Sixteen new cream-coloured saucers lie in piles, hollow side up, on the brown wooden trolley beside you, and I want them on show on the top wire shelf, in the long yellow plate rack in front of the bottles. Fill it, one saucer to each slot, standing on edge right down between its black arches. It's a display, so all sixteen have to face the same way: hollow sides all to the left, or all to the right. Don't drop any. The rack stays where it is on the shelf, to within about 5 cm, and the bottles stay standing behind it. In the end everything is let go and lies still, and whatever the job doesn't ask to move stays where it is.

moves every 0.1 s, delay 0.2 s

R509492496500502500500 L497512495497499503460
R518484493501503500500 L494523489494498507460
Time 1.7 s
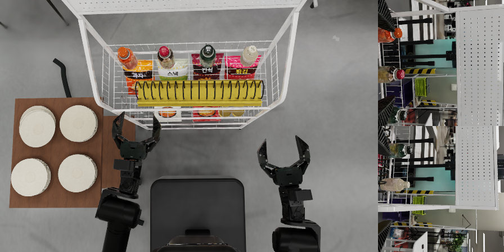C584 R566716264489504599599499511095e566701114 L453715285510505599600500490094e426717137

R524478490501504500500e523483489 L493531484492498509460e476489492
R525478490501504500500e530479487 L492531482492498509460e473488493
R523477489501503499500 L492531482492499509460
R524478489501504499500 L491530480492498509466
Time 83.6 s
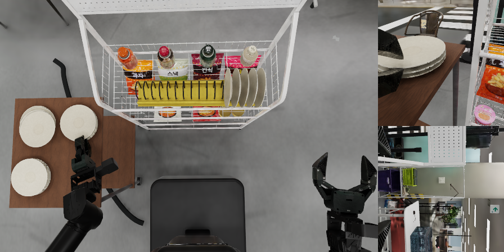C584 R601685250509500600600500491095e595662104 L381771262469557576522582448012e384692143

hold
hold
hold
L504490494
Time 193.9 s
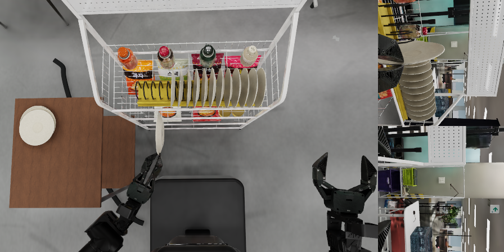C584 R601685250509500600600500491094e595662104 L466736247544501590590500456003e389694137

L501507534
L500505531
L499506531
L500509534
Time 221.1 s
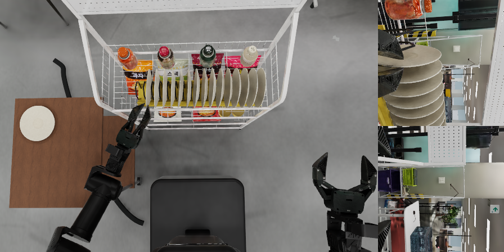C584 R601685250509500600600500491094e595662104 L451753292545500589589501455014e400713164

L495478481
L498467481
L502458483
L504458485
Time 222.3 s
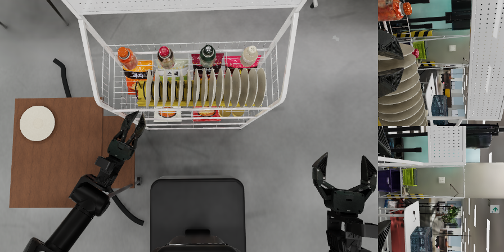C584 R601685250509500600600500491094e595662104 L450733281545500589589501455014e386699155

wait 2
L494505499499500502500e499498499
L479518497498498508500e496494494
L456535493497495517500e492488489
L433549487495493525500e489481484
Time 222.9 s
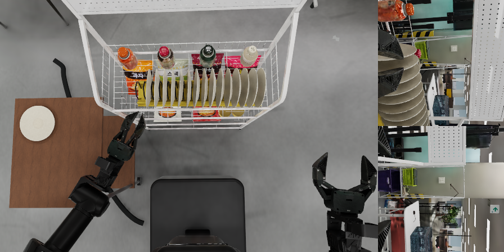C584 R601685250509500600600500491094e595662104 L448735281545502589589503455014e385698154

L412556480493493532500e486475482
L395555474493493537500e484469482
L383549468492494541500e484466485
L378538464491496543500e484464488
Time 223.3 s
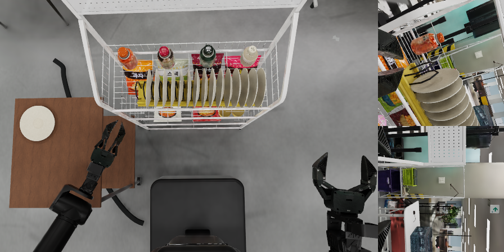C584 R601685250509500600600500491094e595662104 L420755274532524592586533461014e381690148

L378521465492498543500e485463492
L384507469493500541500e486465498
L395496475493502537500e488468502
L411487481494504533500e490472504
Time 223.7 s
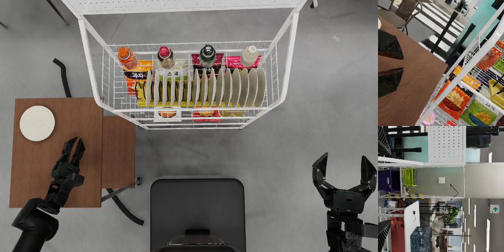C584 R601685250509500600600500491094e595662104 L372768259505547588554573458014e375676144

L429483488496504527500e492478505
L450485493497503520500e495484505
L471490497498502512500e497490504
L489495500499501505500e499496502
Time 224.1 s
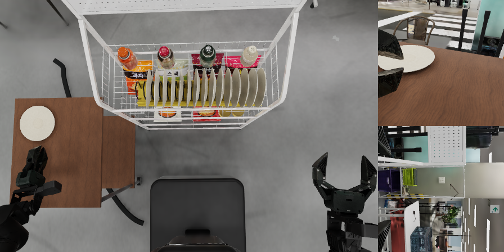C584 R601685250509500600600500491094e595662104 L339764251487553584517585450014e371666145

L497498501
hold
hold
hold
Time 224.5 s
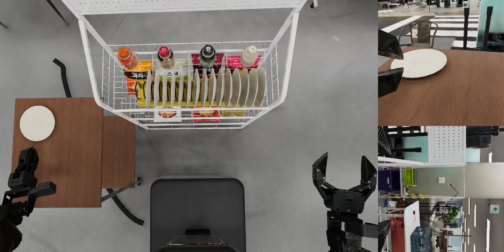C584 R601685250509500600600500491094e595662104 L334762250484553583511585448014e371664146

L504511504498497499500
L507522507497494499500
L510528514496492498500
L507529519495491498500
L503519520497495499500
L500510517
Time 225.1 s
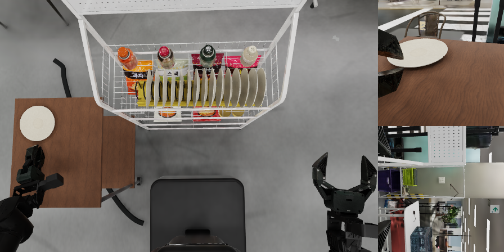C584 R601685250509500600600500491094e595662104 L335771253477558578518582445014e370666152

L494505514
L494501515
L495499512
L497499507
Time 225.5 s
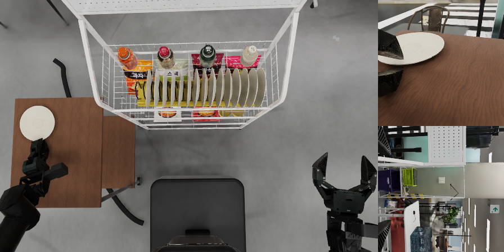C584 R601685250509500600600500491094e595662104 L335776260475559577520581444014e369670159

L498499504500500500486
L499499502500500500486
L499499501501500500491
hold
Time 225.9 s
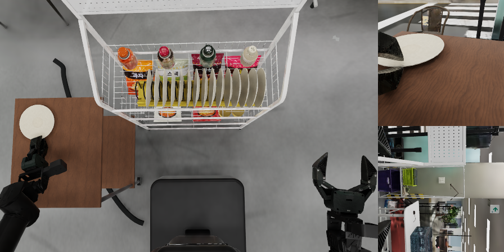C584 R601685250509500600600500491094e595662104 L334776262475559577520580444007e370671160

hold
hold
L503491495
L506483488
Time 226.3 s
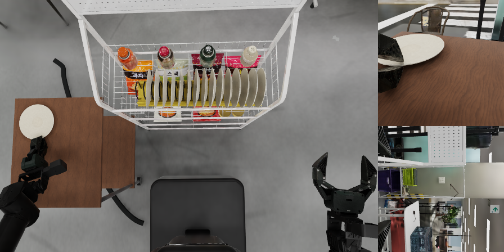C584 R601685250509500600600500491094e595662104 L334776262475559577520581444005e370671160

L515477475500501494496
L519474465501502489497
L515469461504501486497
L517467466505501485497
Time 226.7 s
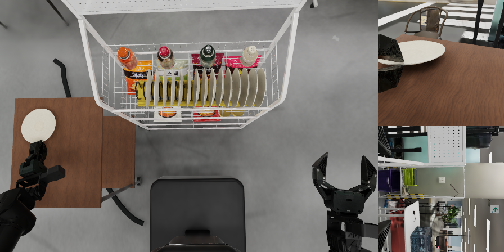C584 R601685250509500600600500491094e595662104 L338769255479560577524580444004e369664153

L518469465504501484497
L518469464505501484497
L517470463505501485497
L516472462504501485497
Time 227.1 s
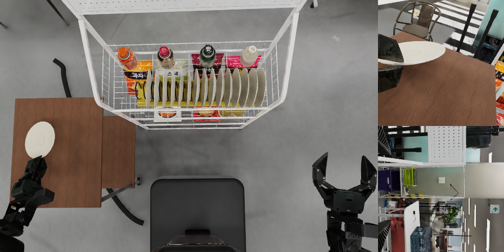C584 R601685250509500600600500491094e595662104 L346757240494558581541575449004e376660132

L515472462504501484497
L515473461503500484497
L515474461503500485497
L516473461504501485497
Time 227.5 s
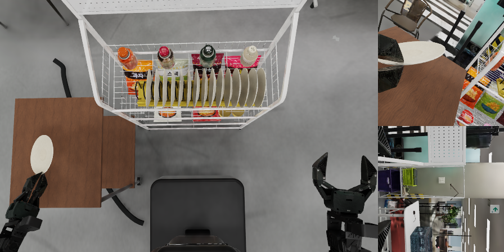C584 R601685250509500600600500491094e595662104 L355746225509553585557567452004e382656122

L509485476502500491497
L500497491
hold
L501498501
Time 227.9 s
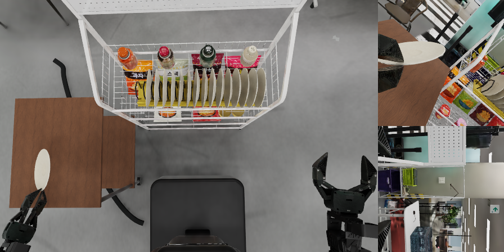C584 R601685250509500600600500491094e595662104 L360738213518547586567559454004e386652117

L501498501
hold
hold
hold
